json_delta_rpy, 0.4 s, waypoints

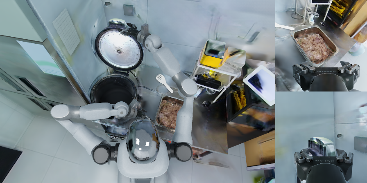R 805 110 710, 72 69 -7, 68 -73 -10, 86. L 285 -79 289, 11 -69 -72, -83 -46 31, 102. Camera -149 11 1374, 52 0 -85, -3 -100 -2

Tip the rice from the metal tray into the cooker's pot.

{"right": {"position": {"x": -49.4, "y": -47.2, "z": 0.9}, "rotation": {"roll": -1.3, "pitch": -0.3, "yaw": 1.8}, "grip": 0.85}, "left": {"position": {"x": -2.6, "y": -12.5, "z": -17.0}, "rotation": {"roll": -0.1, "pitch": -1.0, "yaw": -4.9}}}
